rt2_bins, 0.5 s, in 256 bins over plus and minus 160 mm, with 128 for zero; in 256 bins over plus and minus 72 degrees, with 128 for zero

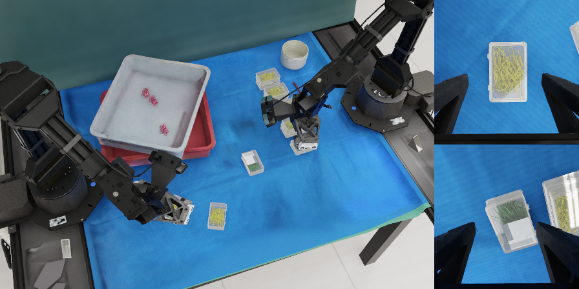R -59 -175 65, 8 0 -100, 96 -25 8, 54. L -139 211 73, 39 -39 -83, -70 -71 0, 66. Camera -646 269 1039, 54 -19 -82, -32 -95 1

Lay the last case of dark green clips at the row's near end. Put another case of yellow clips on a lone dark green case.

0 122 193 143 129 134 50 0 128 128 128 128 128 128 0
